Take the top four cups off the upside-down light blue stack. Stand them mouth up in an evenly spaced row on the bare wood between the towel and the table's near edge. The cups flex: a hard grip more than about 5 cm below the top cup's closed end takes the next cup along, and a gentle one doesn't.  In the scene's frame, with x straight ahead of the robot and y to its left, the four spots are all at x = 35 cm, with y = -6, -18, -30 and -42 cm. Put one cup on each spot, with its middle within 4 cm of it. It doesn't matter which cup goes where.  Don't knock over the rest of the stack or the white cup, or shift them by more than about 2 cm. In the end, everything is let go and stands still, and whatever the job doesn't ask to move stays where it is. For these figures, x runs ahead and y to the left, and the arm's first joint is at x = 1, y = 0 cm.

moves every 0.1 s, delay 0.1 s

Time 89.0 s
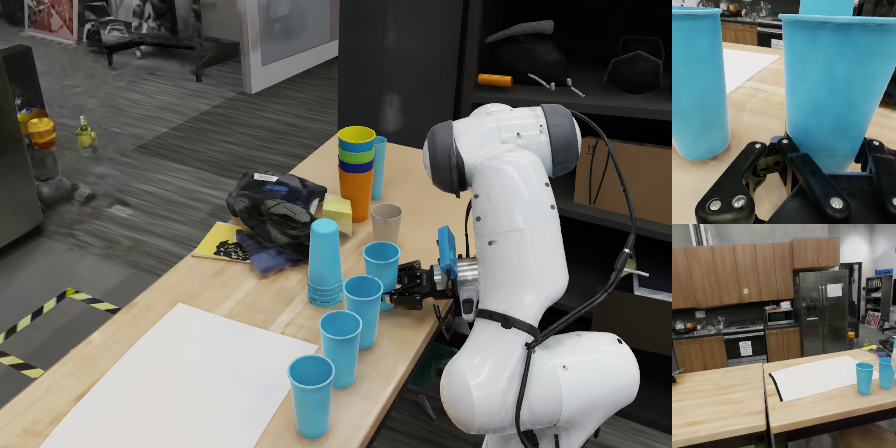C532 R521724541403521510510499600052e561610474

R499502499499500500537
R499499499499500500537
R507497498499500500536
R515494498500500500526
R527487497500500500517
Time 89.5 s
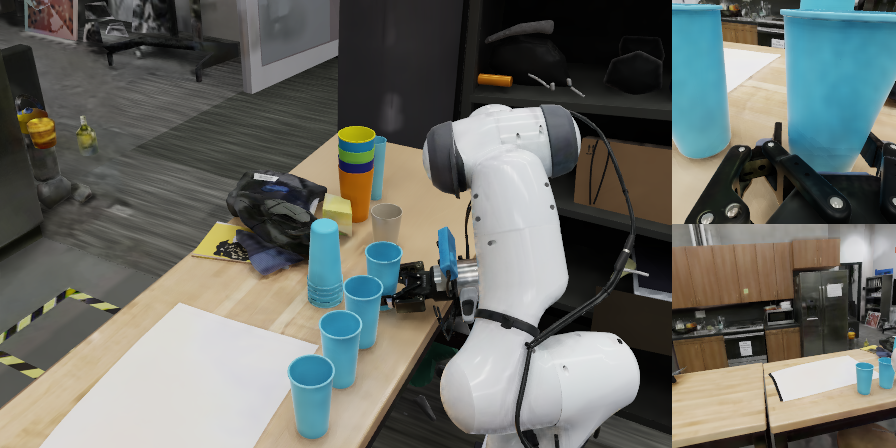C532 R522725541403521510510500599081e562610474

R537482495500500500508
R541474493
R541467492
R537460491
R532454490
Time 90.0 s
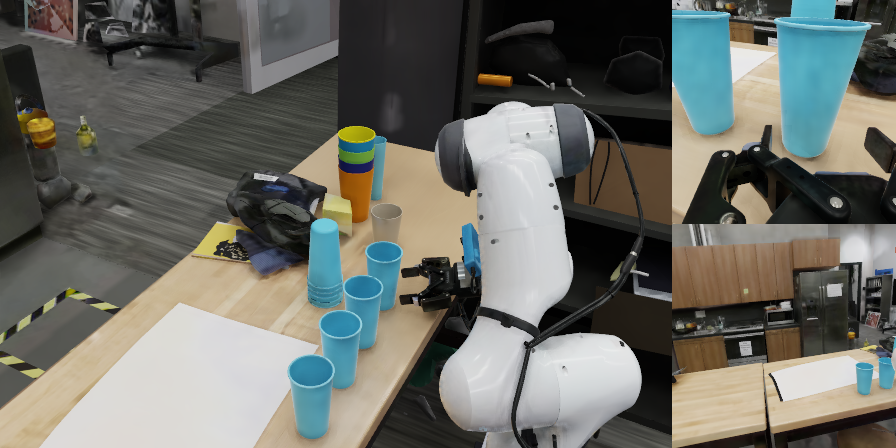C532 R536721541403521511511498599089e566609473

R527449490
R523446490497498501500
R514457490497499501500
R506469490497499501500
R501480489497499501500
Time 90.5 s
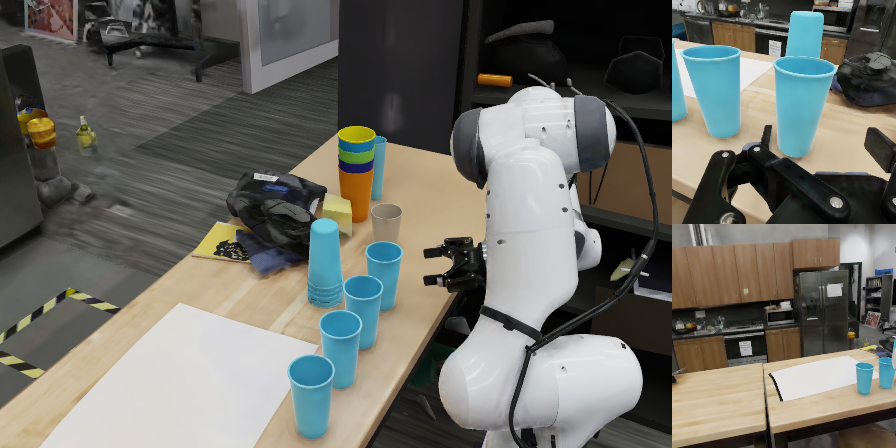C532 R545709542403521511511496599089e569604469

R498486488496499501500
R498488488496499501500
R498488488496499501500
R499488490
R499490493
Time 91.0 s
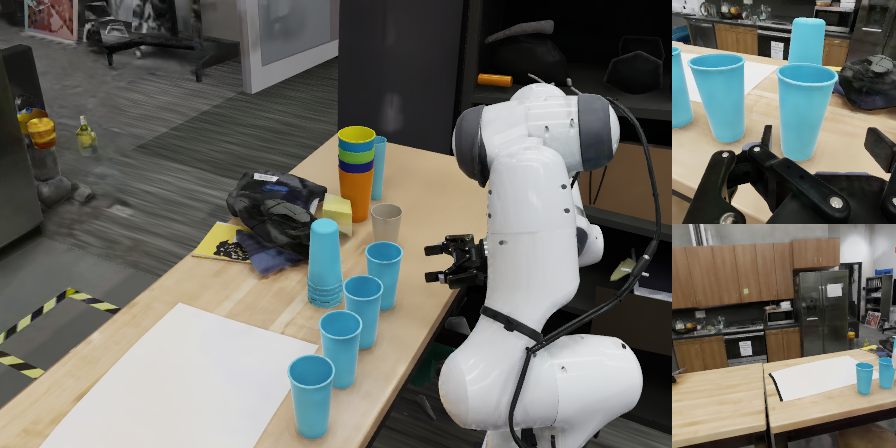C532 R545707540403521509509499600089e570602467

R500493496
R500497498
hold
R499503501
R499504502
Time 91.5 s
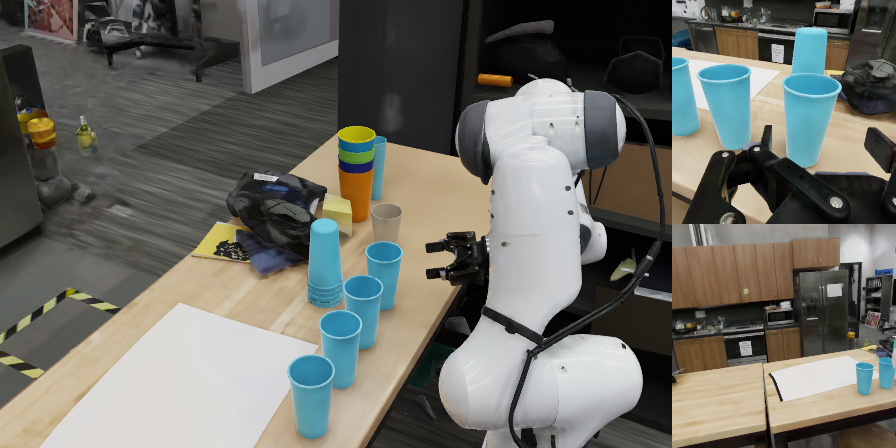C532 R545705538403520510510500600089e570600465

R499504502
R500503502
R500503502
R501503502
R501503502
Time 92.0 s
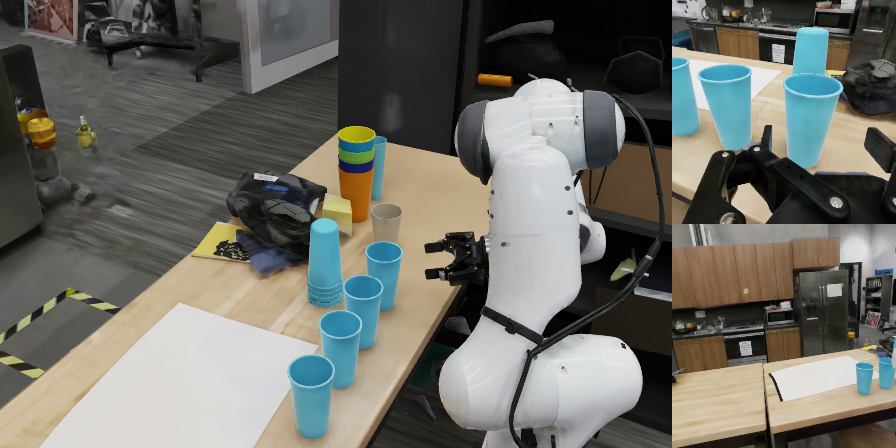C532 R544705538403521509510500600089e570600465

R501503502
R501503502
R501503502
R500503502
R500503502
R500502503
R500501503
R500500503
R500500502
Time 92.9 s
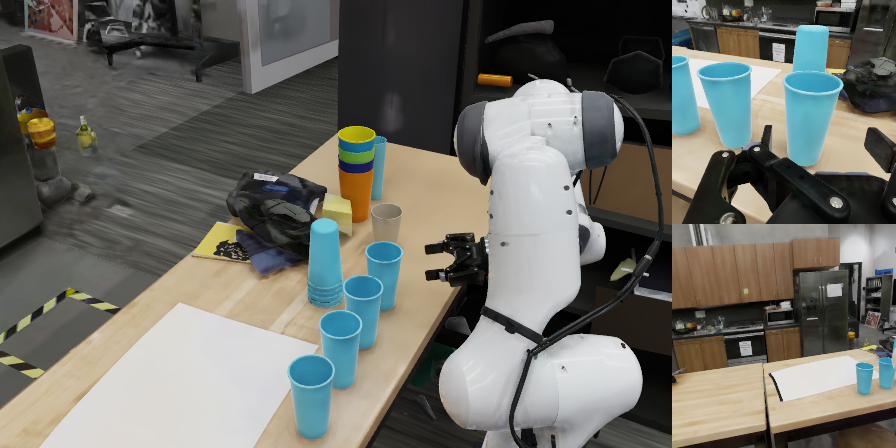C532 R544705538403521509509500600089e570601465

hold
hold
hold
hold
hold
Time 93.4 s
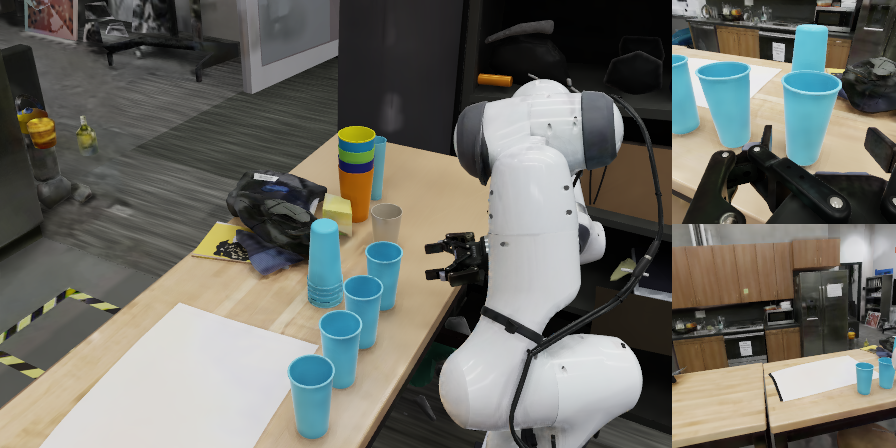C532 R545705539403521509509500600089e570601465

hold
hold
hold
hold
hold
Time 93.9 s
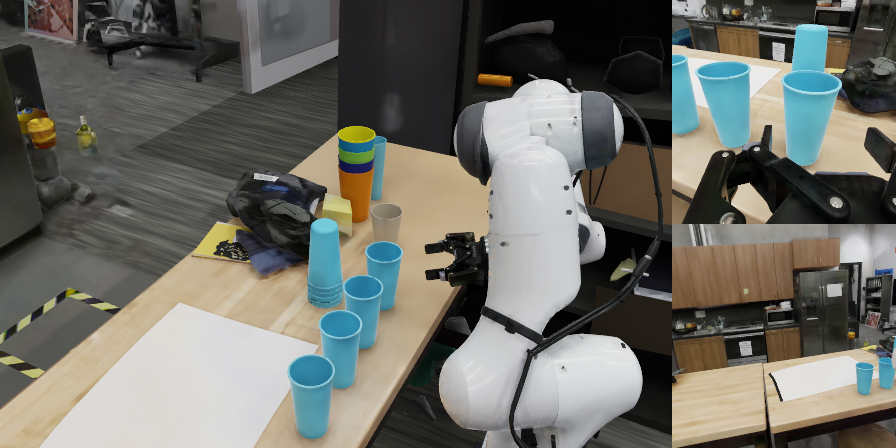C532 R545705539403521509509500600089e570601465

hold
hold
hold
hold
hold
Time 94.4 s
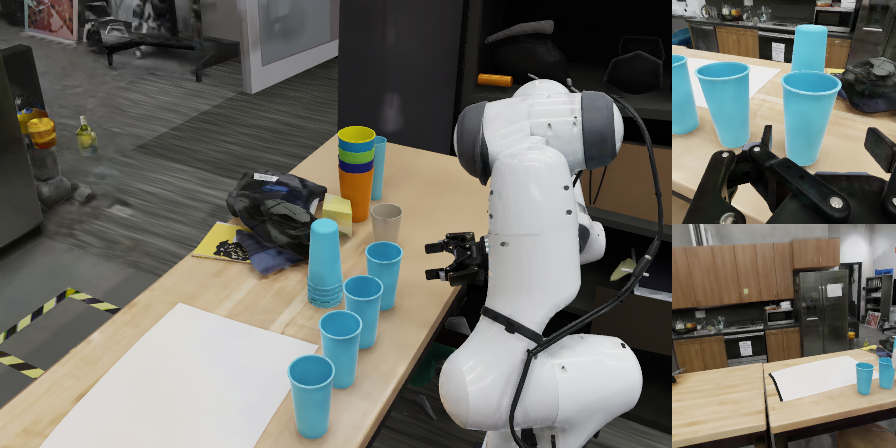C532 R545705539403521509509500600089e570601465

done
